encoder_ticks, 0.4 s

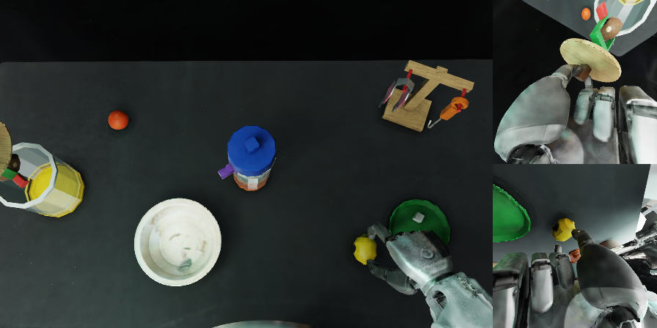R joints -39 -52 98 125 -132 4 -5, 283 -236 54, 15 30 -94, -99 12 -12, 38, tips -54 -68 200, -52 -116 200, -26 -72 102, -8 -80 92, 10 -87 83. L joints 166 -8 -128 123 33 -24 32, 433 420 331, 49 -31 -81, 52 85 -1, 16, tips -41 85 190, -43 112 191, -23 77 100, -6 82 91, 13 89 80. Camera 243 18 951, 24 -1 -97, -3 -100 0
1600,1460,3160,3470,541,2095,1997,38,-54,-68,200,-52,-116,200,-26,-72,102,-8,-80,92,10,-87,83,3932,1957,595,3445,2419,1779,2407,16,-41,85,190,-43,112,191,-23,77,100,-6,82,91,13,89,80

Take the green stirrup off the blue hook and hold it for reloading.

1712,1467,3093,3448,594,2140,2024,39,-54,-68,200,-52,-116,200,-26,-72,102,-8,-80,92,10,-87,83,3932,1957,595,3445,2419,1779,2407,0,-41,85,190,-43,112,191,-23,77,100,-6,82,91,13,89,80
